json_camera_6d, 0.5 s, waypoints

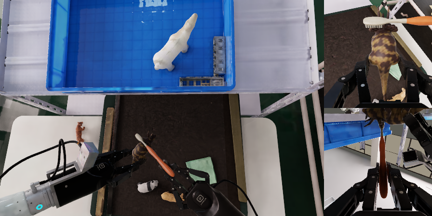R 8 150 531, -76 -63 15, -64 76 -3, 13. L -73 148 627, 79 -27 55, 60 46 -65, 47. Camera 895, -10 -23 -97
{"right": {"position": [0.008, 0.150, 0.531], "rotation": [0.094, 0.115, 0.989, -0.644, 0.765, -0.028], "gripper": 0.013}, "left": {"position": [-0.073, 0.148, 0.627], "rotation": [0.079, -0.847, -0.526, 0.604, 0.461, -0.650], "gripper": 0.047}}

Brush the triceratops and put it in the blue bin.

{"right": {"position": [0.025, 0.164, 0.511], "rotation": [0.093, 0.115, 0.989, -0.644, 0.764, -0.028], "gripper": 0.000}, "left": {"position": [-0.074, 0.148, 0.627], "rotation": [0.079, -0.847, -0.526, 0.605, 0.460, -0.650], "gripper": 0.002}}
